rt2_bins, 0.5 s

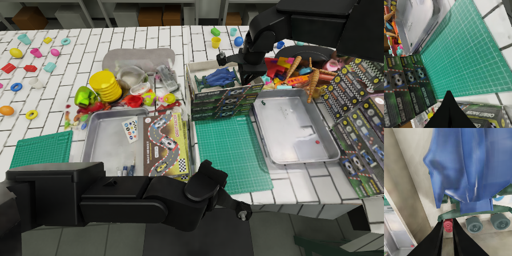R 635 -151 156, -1 1 -100, 100 1 -1, 12. L 341 -48 112, 55 -47 -69, -63 31 -71, 0. Base. Camera 220 23 580, 49 0 -87, 0 -100 -1

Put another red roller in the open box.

0 129 127 126 127 128 127 241 128 128 128 128 128 128 255 128 128 128
